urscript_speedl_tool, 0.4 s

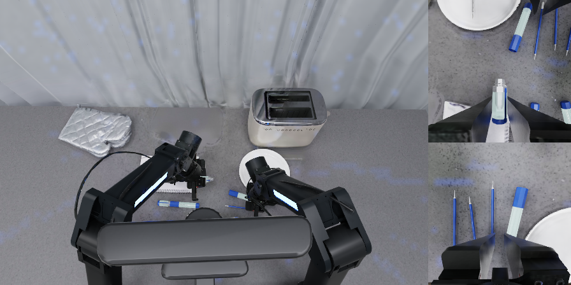R 109 885 233, -15 99 3, 11 -2 99, 13. L -46 823 297, 33 94 7, 3 7 -100, 18. Camera 929, -1 89 47, 100 2 0

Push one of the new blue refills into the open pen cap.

speedl(in_tool([0.005, -0.018, 0.024, 0.01, -0.01, 0.01]), a=5) # right
rq_move(216) # right
speedl(in_tool([0.000, 0.000, 0.000, 0.00, 0.00, 0.00]), a=5) # left
rq_move(255) # left
